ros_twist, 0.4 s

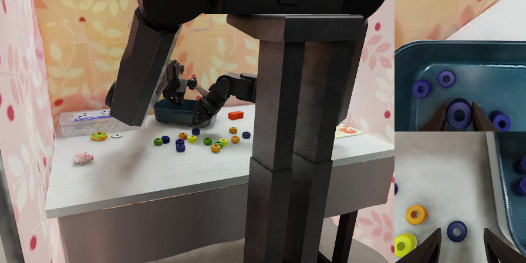R 392 -8 51, 42 42 -81, 72 -70 2, 46. L 567 3 70, 40 -35 -85, -64 -77 2, 26. Camera -578 382 391, 87 -35 -34, -37 -93 1

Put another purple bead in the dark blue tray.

right_twist: {linear: {x: -0.002, y: 0.000, z: -0.002}, angular: {x: 0.00, y: 0.00, z: 0.00}}
right_gripper: {position: 0.047}
left_twist: {linear: {x: 0.001, y: 0.000, z: 0.000}, angular: {x: 0.00, y: 0.00, z: 0.00}}
left_gripper: {position: 0.012}
